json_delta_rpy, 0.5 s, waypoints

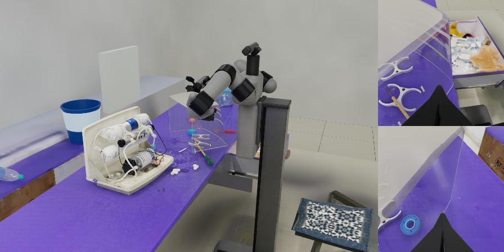R 494 -405 204, 32 82 -47, 92 -38 -5, 0. L 205 -64 222, -13 -89 -44, -99 13 2, 0. Camera -369 1677 833, 35 -87 -34, -93 -38 0

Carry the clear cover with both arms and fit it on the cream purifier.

{"right": {"position": {"x": -7.1, "y": 17.0, "z": 2.3}, "rotation": {"roll": -0.2, "pitch": 0.1, "yaw": 1.3}}, "left": {"position": {"x": 8.3, "y": -12.0, "z": 5.2}, "rotation": {"roll": 0.0, "pitch": 0.5, "yaw": 1.0}}}
